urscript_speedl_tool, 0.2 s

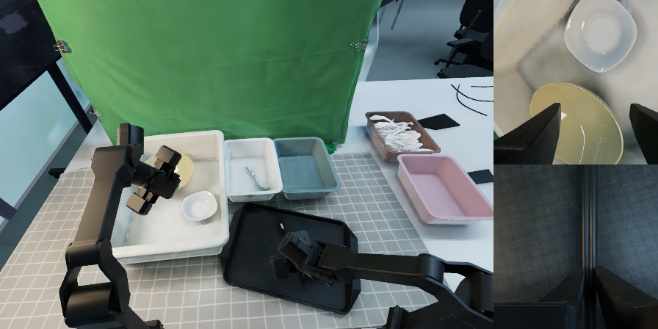R 143 763 313, -13 86 49, 97 2 23, 7. L -243 553 447, 17 88 45, -48 47 -74, 45. Camera 794, -1 72 69, 100 1 0

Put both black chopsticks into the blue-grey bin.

speedl(in_tool([0.137, -0.002, -0.190, -0.01, -0.02, -0.01]), a=5) # right
rq_move(255) # right
speedl(in_tool([0.000, 0.000, 0.000, 0.00, 0.00, 0.00]), a=5) # left
rq_move(119) # left
